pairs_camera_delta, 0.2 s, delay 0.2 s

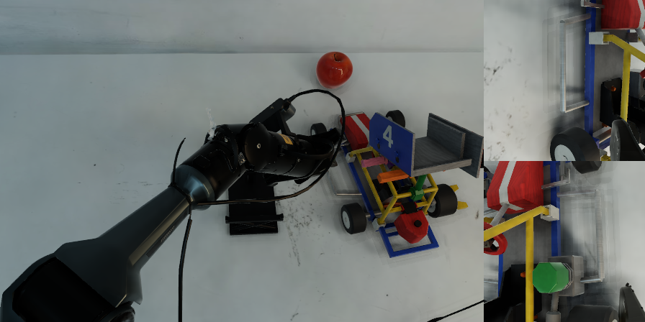R 411 -4 700, -49 10 87, 87 8 48, 20. L 138 3 660, 65 11 75, 69 -49 -53, 19. Camera 684, 0 -53 -85

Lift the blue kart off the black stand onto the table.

done
